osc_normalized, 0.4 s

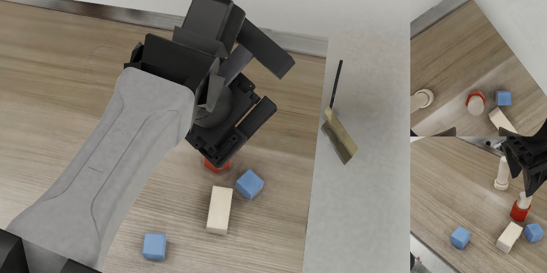R 282 -72 112, 30 -24 -92, -59 -81 2, 60. Camera -18 -127 827, 39 8 -92, 19 -98 0

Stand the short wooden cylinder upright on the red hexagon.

[0.000, -0.002, 0.005, -0.003, -0.008, 0.009, -0.62]
